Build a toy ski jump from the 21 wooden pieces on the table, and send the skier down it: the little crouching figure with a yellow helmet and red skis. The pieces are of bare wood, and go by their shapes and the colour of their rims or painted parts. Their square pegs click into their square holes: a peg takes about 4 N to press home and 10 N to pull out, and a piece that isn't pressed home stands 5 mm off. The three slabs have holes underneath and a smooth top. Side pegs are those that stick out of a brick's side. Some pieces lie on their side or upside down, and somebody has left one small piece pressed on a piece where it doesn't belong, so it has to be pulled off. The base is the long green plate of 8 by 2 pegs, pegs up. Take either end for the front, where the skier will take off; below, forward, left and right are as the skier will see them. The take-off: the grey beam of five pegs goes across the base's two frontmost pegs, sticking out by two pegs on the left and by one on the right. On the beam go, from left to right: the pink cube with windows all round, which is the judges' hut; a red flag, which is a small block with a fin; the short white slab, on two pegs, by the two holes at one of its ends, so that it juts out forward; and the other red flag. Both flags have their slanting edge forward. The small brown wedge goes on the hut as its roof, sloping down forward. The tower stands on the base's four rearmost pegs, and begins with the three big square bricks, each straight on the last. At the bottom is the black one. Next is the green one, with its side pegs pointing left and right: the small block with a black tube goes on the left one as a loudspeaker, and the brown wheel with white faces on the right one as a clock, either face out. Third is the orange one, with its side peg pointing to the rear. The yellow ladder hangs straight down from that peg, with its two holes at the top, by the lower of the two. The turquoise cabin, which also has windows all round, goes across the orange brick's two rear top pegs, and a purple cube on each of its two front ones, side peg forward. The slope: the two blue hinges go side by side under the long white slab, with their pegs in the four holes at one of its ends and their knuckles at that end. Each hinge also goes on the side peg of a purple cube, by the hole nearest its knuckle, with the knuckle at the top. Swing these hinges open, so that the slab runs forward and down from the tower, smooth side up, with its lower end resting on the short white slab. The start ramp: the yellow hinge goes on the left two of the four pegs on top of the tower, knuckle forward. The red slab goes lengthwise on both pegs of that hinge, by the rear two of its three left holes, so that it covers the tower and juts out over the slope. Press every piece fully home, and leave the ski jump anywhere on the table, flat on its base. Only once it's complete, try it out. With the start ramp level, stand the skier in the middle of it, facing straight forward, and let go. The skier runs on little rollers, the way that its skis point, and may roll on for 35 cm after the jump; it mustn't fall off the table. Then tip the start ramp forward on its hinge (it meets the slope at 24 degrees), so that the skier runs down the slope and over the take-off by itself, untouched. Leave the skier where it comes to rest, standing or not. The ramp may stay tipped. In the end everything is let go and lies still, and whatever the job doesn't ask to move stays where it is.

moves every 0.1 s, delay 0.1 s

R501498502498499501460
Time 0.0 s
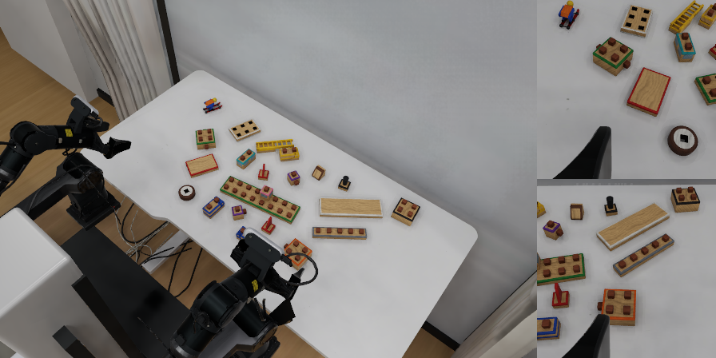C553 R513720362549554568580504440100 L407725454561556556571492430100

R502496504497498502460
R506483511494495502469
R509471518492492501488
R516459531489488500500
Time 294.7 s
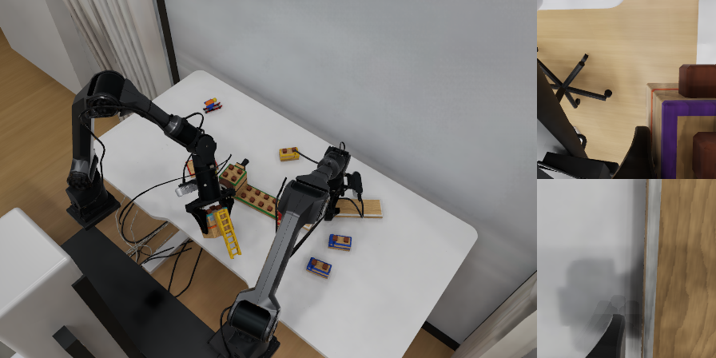C553 R551798446499600499497499400085 L471765407514582444575528560064

hold
hold
R500500501501501500460
R500499501501501500460
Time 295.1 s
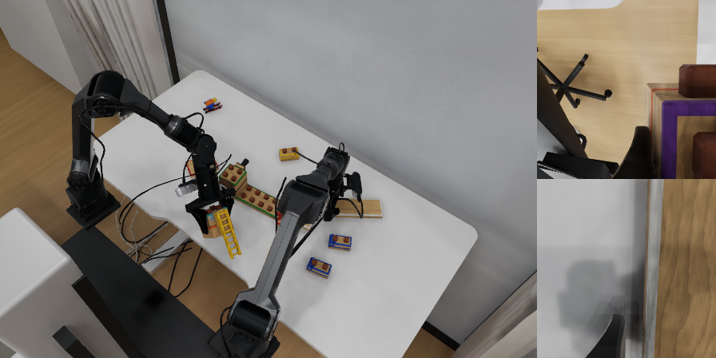C553 R551798446499600499497499400078 L471765407514582444575528560064

R500499500501500500460
R501499500500500500460
R501499500500500500460
R500499500500500500460
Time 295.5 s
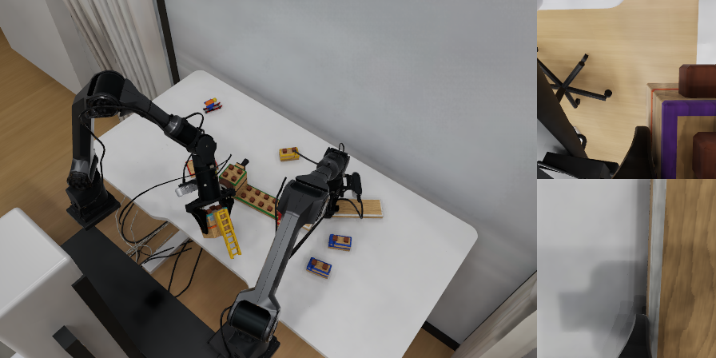C553 R551798446499600500497500400063 L471765407514582444575528560064

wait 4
R500493501
R500487501
R503474496500501500490
R505461492
R509457473500504500490
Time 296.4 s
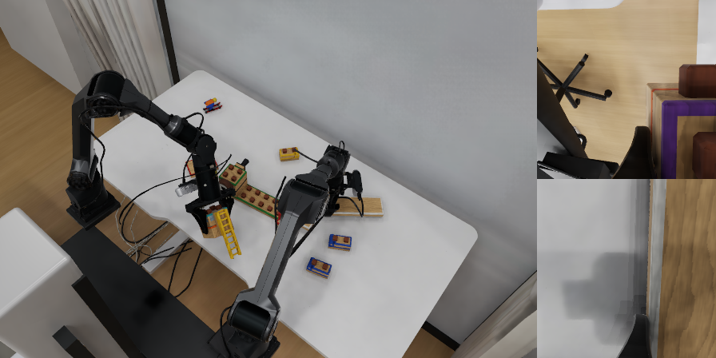C553 R551794446500600500497500400063 L471765407514582444575528560064

R514459456500506500490
R516468440500507500490
R515475434501508500490
R509486437501507500490
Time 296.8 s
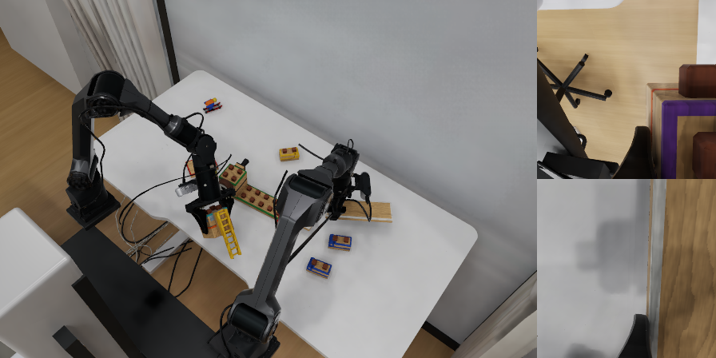C553 R553781431499600498492498400063 L471765407514582444575528560064

R503493441502507500490
R500508458502505499490
R499519472502503499490
R500520488
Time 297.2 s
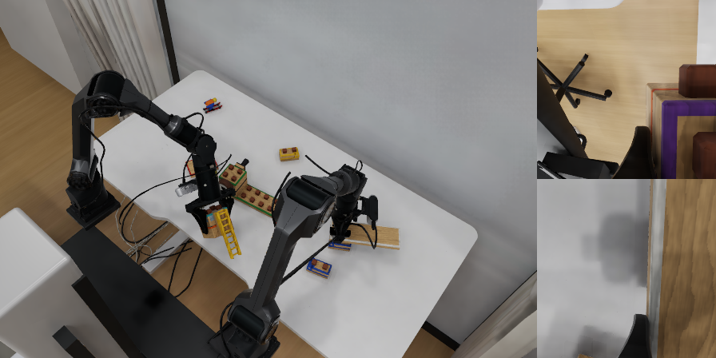C553 R554780412499600498485498401063 L471765407514582444575528560064

R502517496
R502511499
R502508499
R501505498
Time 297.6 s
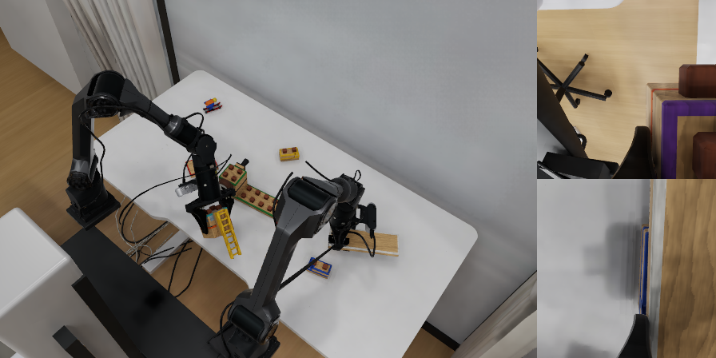C553 R554784410500600500485500401063 L471765407514582444575528560064

R501503498
R501503498
R501503498
R501503499
R500502499
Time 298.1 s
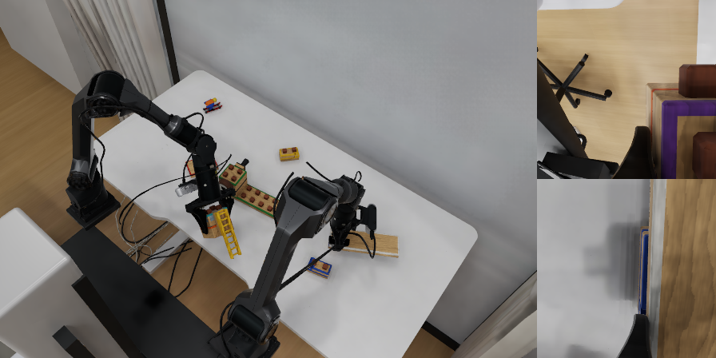C553 R554785410500600500485500401063 L471765407514582444575528560064

hold
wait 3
R500503499
R500506499500501500490
R500506499
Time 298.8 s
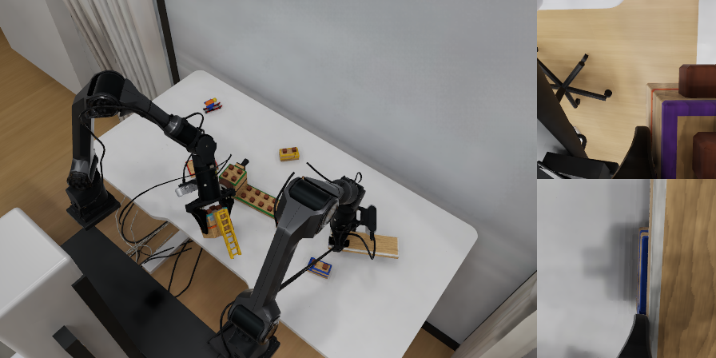C553 R554785410500600500484500401063 L471765407514582444575528560064

R500505499
R500503500
hold
hold
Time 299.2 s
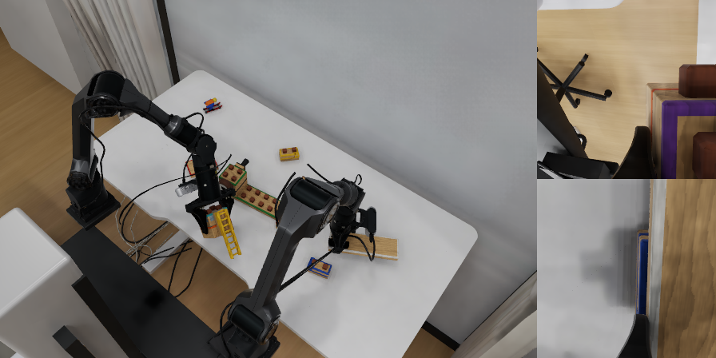C553 R554787409500600500484500401063 L471765407514582444575528560064

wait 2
R500502500
R500503500
R500505500
R500506500
R500505500
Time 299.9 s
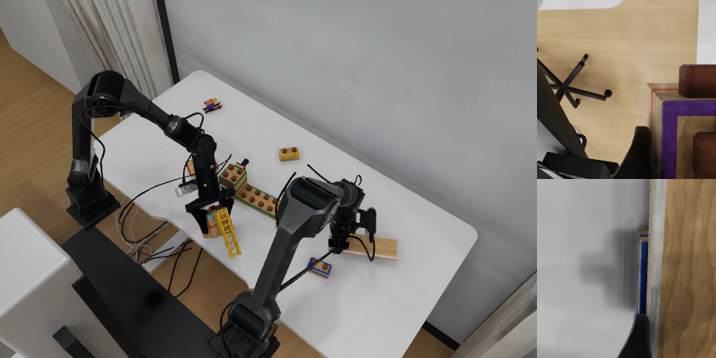C553 R554788410500600500484500401063 L471765407514582444575528560064

R500505500
R500505500
R500505500
R500504500
R500504500
R500504500
R500504500
R500499500
R500493500
R500492501
R501491501
R501493501
R500495500
R500497500
R500498500
R500498500
hold
R500498500
R500498500
R500498500
R500498500
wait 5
R500500500
R500502500
R500504500
R500506500
R500506499
R500505499
R499505499
R499505498
R499505498
R499505498
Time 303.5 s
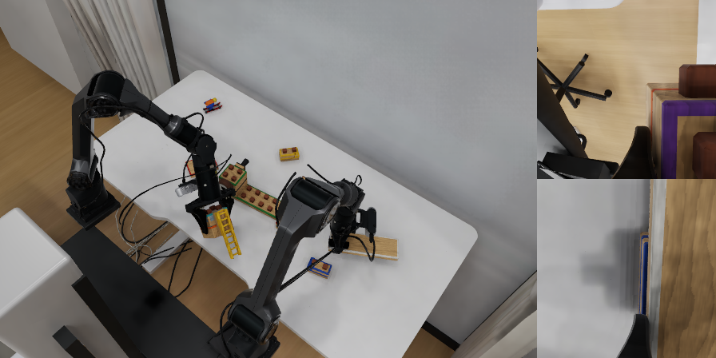C553 R554788410500600500484500401063 L471765407514582444575528560064

R499505498
R499503498
hold
hold
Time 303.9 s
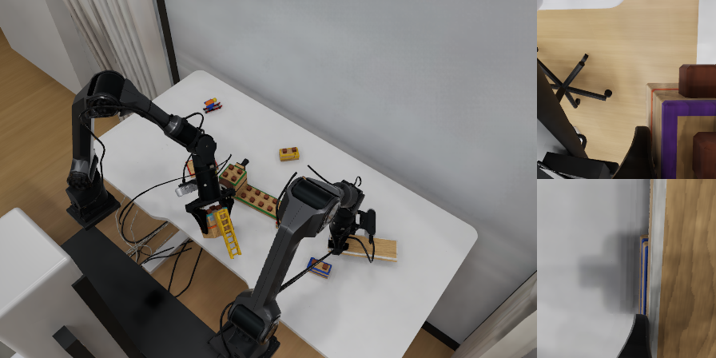C553 R554789409500600500484500401063 L471765407514582444575528560064

R497508496498500501490
R494516492497500503490
R491519489495500504490
R488522485494500505490
R487523483493500505490
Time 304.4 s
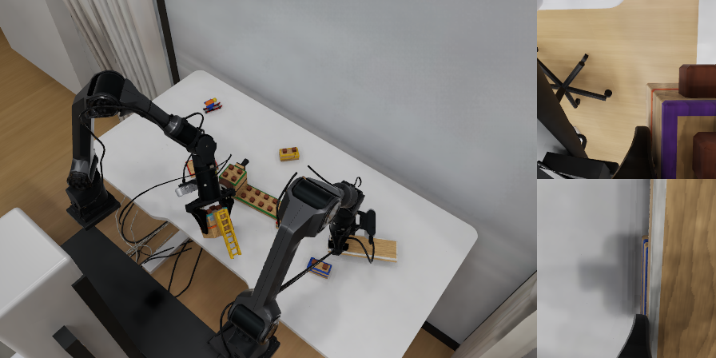C553 R554790410500600500484500401063 L471765407514582444575528560064

R485523481492500506490
R485523481492500506490
R484524481492500506490
R485523482492500506490
R486523482493500506490
R491515489495500504490
R496507496498500501490
R499503499499500500490
R500500501501500500490
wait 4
R499495500
R499488500
R494472496499502500490
R491457494500505500490
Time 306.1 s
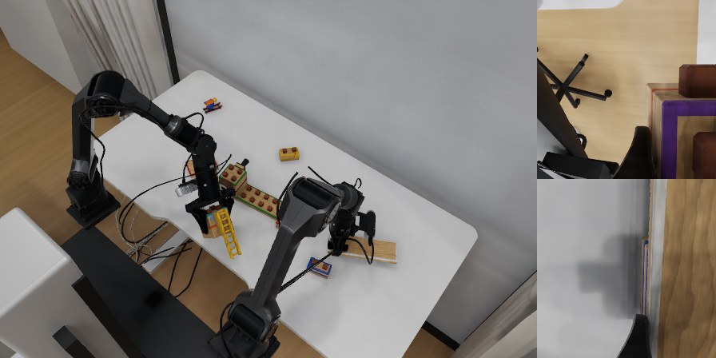C553 R554789409499600500483500402063 L471765407514582444575528560064

R475458482500513500490
R461468472500520500490
R463495473499519501490
R473515483500514500490
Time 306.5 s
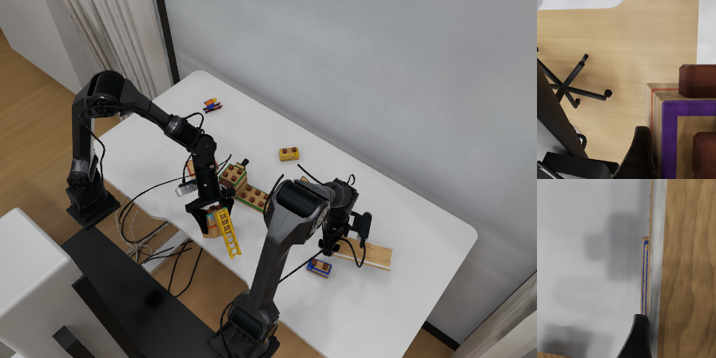C553 R546779401498600499467498405063 L471765407514582444575528560064

R489520496502507499490
R497517503502503498490
R500509505
R499504503
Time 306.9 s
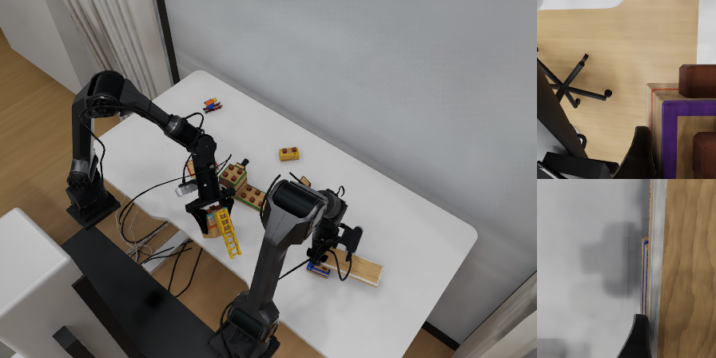C553 R541785398499600500459499409063 L471765407514582444575528560064

R499500503
R499499502
R499499502
R499499502
R499499502
